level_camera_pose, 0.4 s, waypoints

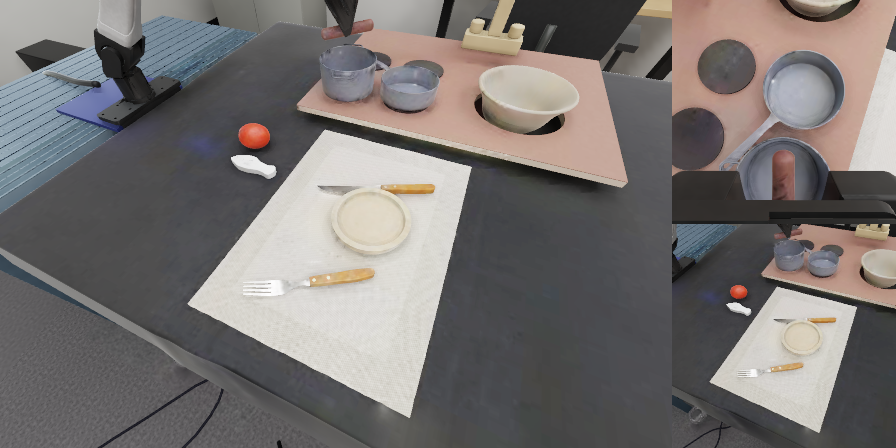R 14 206 620, 50 87 -3, -5 0 -100, 17. Camera 373, -1 81 59, 100 2 0
R504552405550587497495500400017

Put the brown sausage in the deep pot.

R505554405550587497495500400000
